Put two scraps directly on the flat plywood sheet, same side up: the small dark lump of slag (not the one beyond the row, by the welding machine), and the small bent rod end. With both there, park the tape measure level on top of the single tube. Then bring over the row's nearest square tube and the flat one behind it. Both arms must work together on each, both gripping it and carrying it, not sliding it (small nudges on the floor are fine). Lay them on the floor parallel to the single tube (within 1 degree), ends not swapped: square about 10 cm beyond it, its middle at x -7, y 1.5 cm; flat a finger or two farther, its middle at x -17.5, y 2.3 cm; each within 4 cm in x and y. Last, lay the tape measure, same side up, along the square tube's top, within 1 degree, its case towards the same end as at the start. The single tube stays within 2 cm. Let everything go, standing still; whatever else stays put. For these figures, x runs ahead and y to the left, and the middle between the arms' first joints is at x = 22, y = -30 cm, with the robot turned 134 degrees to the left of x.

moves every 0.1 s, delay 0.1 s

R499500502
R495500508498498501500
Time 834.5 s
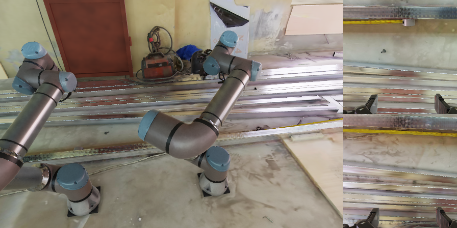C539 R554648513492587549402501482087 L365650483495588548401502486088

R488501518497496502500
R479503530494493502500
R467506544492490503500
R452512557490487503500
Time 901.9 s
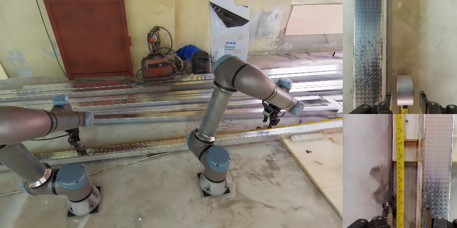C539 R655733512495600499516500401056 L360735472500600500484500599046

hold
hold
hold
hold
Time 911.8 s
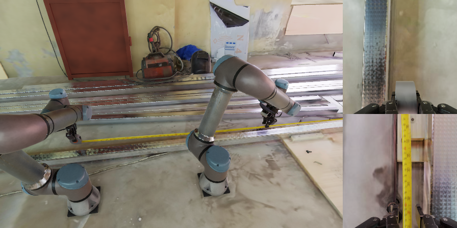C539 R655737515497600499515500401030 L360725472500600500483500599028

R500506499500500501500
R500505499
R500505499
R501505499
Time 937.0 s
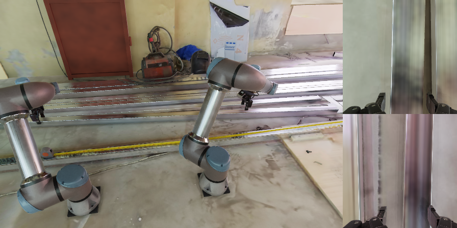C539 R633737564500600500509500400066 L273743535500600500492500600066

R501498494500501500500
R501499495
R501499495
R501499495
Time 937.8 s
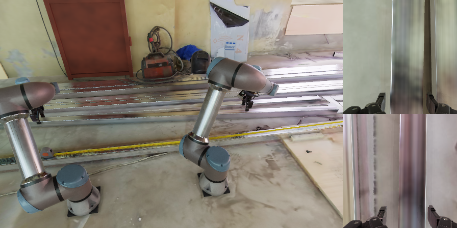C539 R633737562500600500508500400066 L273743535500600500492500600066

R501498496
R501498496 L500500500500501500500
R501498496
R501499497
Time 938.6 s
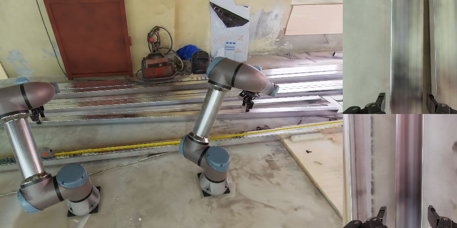C539 R634737560500600500508500400066 L273743535500600500493500600066

hold
hold
hold
hold
hold
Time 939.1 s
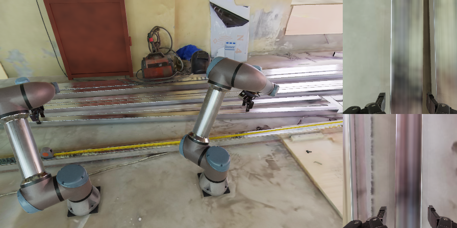C539 R634737560500600501508501400066 L273743535500600500493500600066

hold
R501505499 L500501499
R501509498 L500501498
R501515498
R500520498
R500521499
R500523499 L500504500
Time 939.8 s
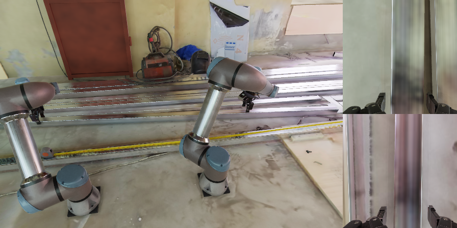C539 R634740560501600501508501400066 L273744534500600500493500600066

R500523499 L500509500
R499519499 L500510500
R499516499 L500511500
R499512500 L501511500
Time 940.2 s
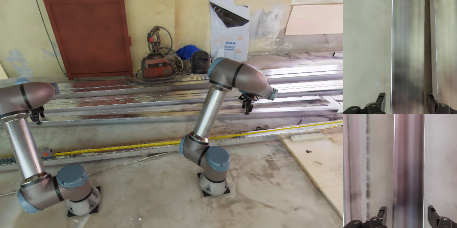C539 R634744560501600501508501400066 L273745534499600501493499600066

R500510500 L500509500
R500508500 L500508500
R500506500 L500506500
R499504500 L501505499
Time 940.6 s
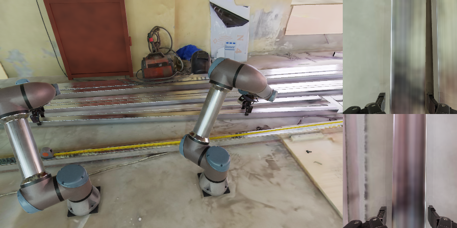C539 R634746560501600501508501400066 L273746535499600501493499600066

R499503500500501500460 L501504499500500500460
R499502499500501500460 L501503499500500500460
R499502500500501500460 L500502500500500500460
R499501500
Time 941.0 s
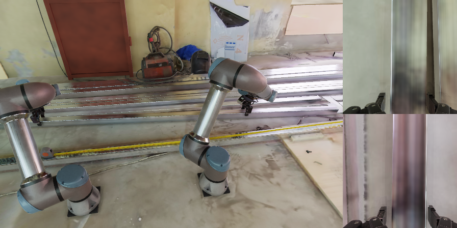C539 R634746560501600501507501400053 L273747534499600501493499600054

R500500500499500500460 L500500500499500500460
R500499500500500500460 L500500499499500499460
R500499500500500500460 L500499499499500499460
R500498500500500500460 L500499499499500500460
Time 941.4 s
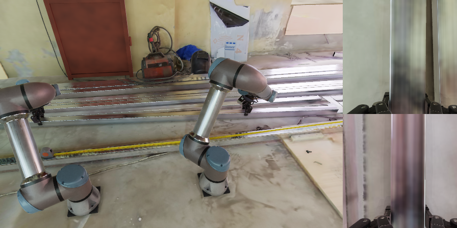C539 R634747560501600501507501400050 L273747535500600501493499600051

R500497500 L500498499
R500497500 L500497499
R500495500 L500495499
R500493500 L500493499
R500491501 L500492500
R500489501 L500490500
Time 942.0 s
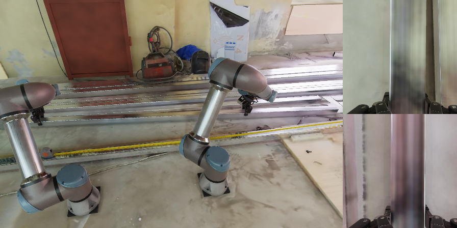C539 R634747559500600500507500400050 L273747534500600500493500600051

R500487502 L500488501
R501486503 L500486502
R501484503 L500484503
R501484503 L500482504
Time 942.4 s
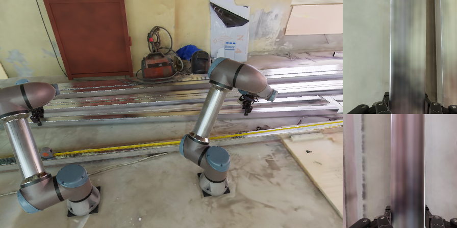C539 R634745559500600500507500400050 L273746533500600499493501600051

R500483503 L500481504
R500482503 L500480504
R501481503 L500479504
R501480503 L500478504
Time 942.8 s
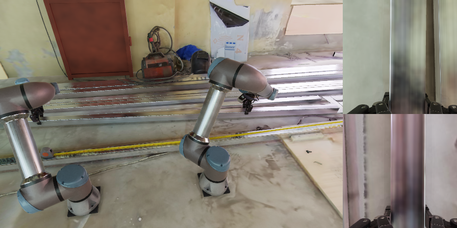C539 R634743559500600500507500400050 L273744533500600499493501600051

R501480503 L500478504
R501480503 L500478504
R501483503 L500481504
R501486503 L500484504
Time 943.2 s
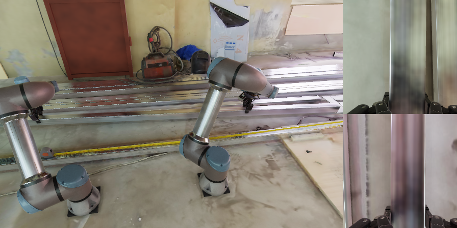C539 R634740559500600499507499400050 L273740533500600499493501600051

R501489503 L500487504
R501491503 L500489504
R501492503 L500490504
R501492503 L500490504
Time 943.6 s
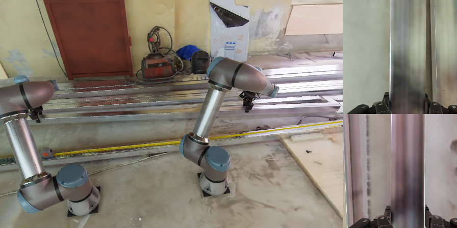C539 R634739559500600500507500400050 L273739533500600499493501600051

R501492503 L500491504
R501492503 L500491504
R501493500 L500491498
R501493497 L501491492
R502493496 L501491491
R502494494 L502492486
R502494493501499500490 L502493484
R502494492 L503493481501499500490
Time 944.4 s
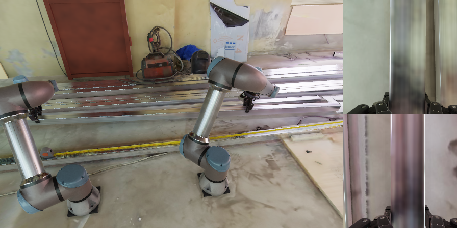C539 R634738558500600500507500400050 L274739530500600499492501600051

R502494491 L503493479
R502494494 L502493484
R502494493501498499490 L503493484
R502494493 L503493483
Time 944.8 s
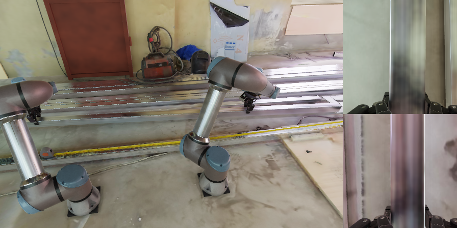C539 R635738555500600500508500400050 L274739525500600499492501600051

R502494492 L503493481
R502494491 L503493480502499500490
R502494493 L503493483
R502494492 L503493483
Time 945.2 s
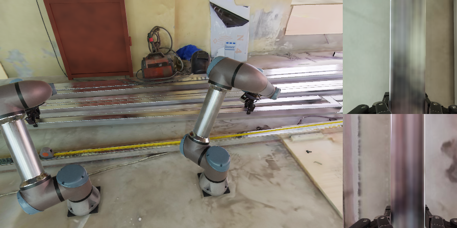C539 R635738553500600500509500400050 L275739520500600499491501600051

R502494492 L503493482
R502494491501498500490 L503493481
R502494490 L503493480501499500490
R502495492 L503494483
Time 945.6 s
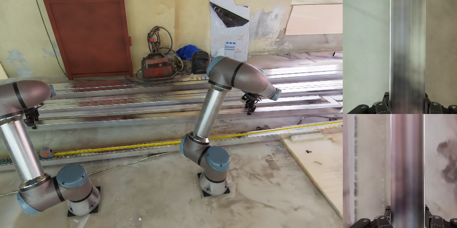C539 R635738550500600500509500400050 L276739514501600499490501600051

R502495492 L503494483
R502495492 L503494482
R502494492 L503494480
R502494491 L503494479501499501490
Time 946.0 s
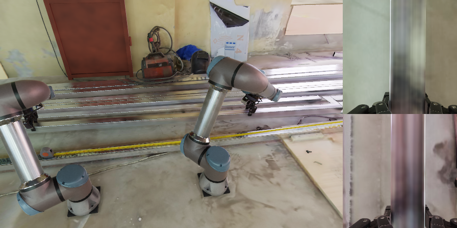C539 R636738548500600500510500401050 L276739510501600499490501599051

R502494493501499499490 L503494482
R502494493 L503494482
R502495492 L502494482
R502495491501498499490 L503494480501499500490
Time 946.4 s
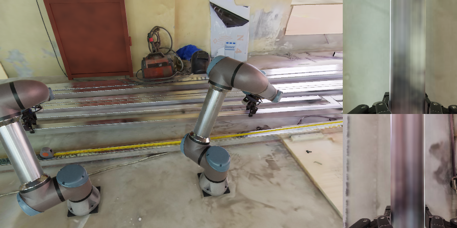C539 R636738546500600500511500401050 L277739505500600499489501599051

R502495490 L503494479
R502495492 L503494482
R502495492 L503495482
R502495492 L503495482501499500490
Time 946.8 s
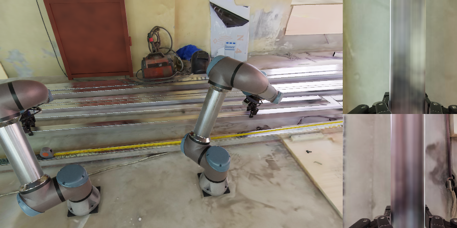C539 R637738543500600500511500401050 L278739500500600499488501599051

R502495491500498500490 L503495481
R502495491 L503494480
R502495492 L502494483
R502495492 L502494482502499501490
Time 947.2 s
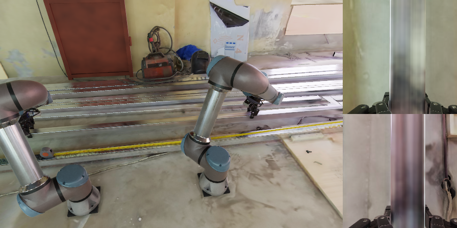C539 R637738541500600500513500401050 L279739494501600499487501599051

R502495491 L502494482
R502495491 L502495481
R502495490501499499490 L503495480
R502495492 L502495483
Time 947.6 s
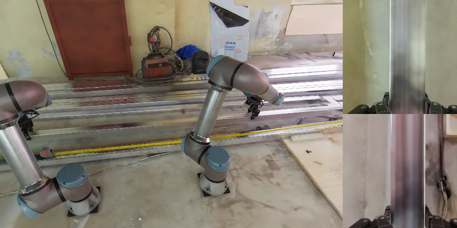C539 R637738539500600499513499401050 L279739489500600499487501599051

R502498492 L502498483501499500490
R502501492 L502501483
R502504492501498499490 L502504483
R502505492 L503505483
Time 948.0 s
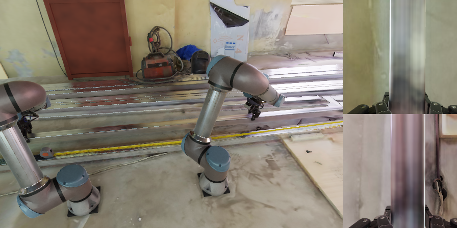C539 R638739536500600500514500401050 L280740484500600500486501599051

R502509494 L502509487
R502512497 L501513491
R502510499 L501510496
R501510500 L500509499
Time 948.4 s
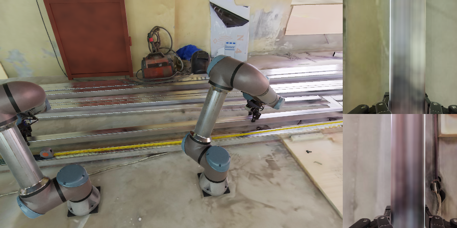C539 R638742535500600500515500401050 L280743481501600500485500599051

R501508500 L500508500
R501506501 L500506501
R501505501 L500505502
R501504501 L499504502
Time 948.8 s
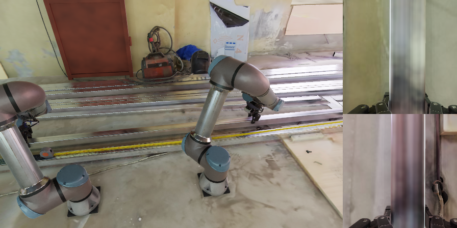C539 R638745535500600500515500401050 L281746481500600500485500599051

R501503501 L499503502
R501502501 L499501502
L499500502
R501501501500500500516 L499500502500500501516
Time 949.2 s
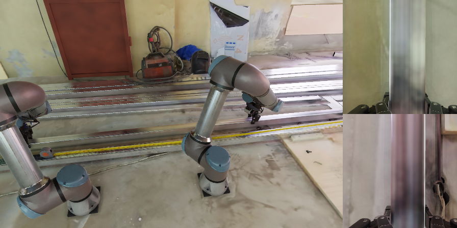C539 R638745535501600500515500401050 L281746481501600500486500599051

R500501501500500500516 L499500501500500501516
R500501500500500500516 L499500501500500501516
R500501500500500500516 L499499501500499500516
R500500500500500500516 L500499500500499500514
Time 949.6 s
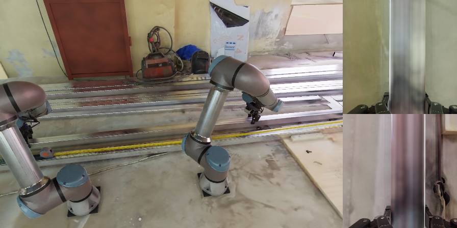C539 R638746535501600500515500401066 L280746481500600500485500599066

hold
R500488500 L500488500
R500478500 L500478501
R500464501500500500494 L500464502500500500494
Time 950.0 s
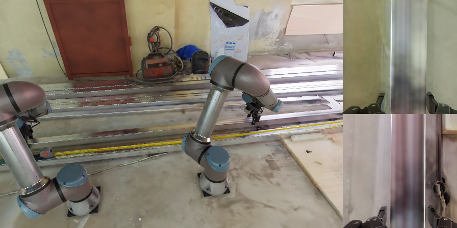C539 R638745535500600500515500401066 L281746481500600500485500599066

R500454503500500500494 L500454504501501500494
R500461503500500500494 L501461504501501500494
R499471503 L501471503
R499482502 L500482502
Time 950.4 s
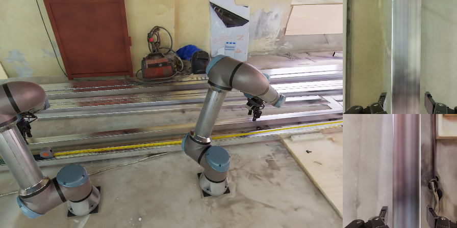C539 R638735535500600500514500401060 L281736482501600500485500599060

R500490502 L500490501
R500494501 L500494501
R500497501 L500497501
R500498501
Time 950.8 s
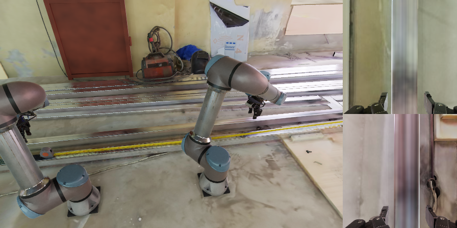C539 R638733535500600500514500401060 L281734482501600501485500599060

hold
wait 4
L502501511
L509501542
L523500586
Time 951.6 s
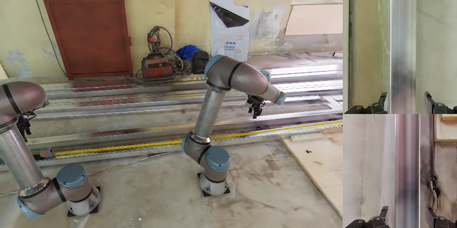C539 R638733536500600500515500401060 L281734486500600501486499599060

L543500632499501500500
L540500615
L561503639499502500500
L550503603
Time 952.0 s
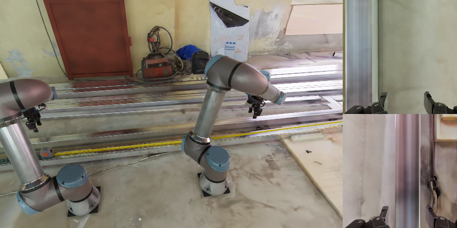C539 R638733536501600500515500401060 L289734511500600501486499599060

L571506622
L557505591
L575507604500502500500
L582508601
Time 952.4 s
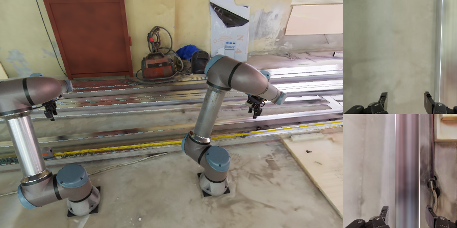C539 R638733536500600500515500401060 L304735538500600500488500599060

L567507579
L558506563
L538504539
L523503523
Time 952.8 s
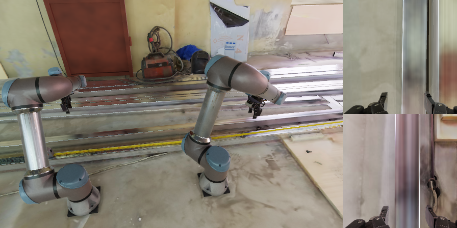C539 R638733536500600500515500401060 L319736557500600501489499599060

L512502512
L506501505
L502501502
hold
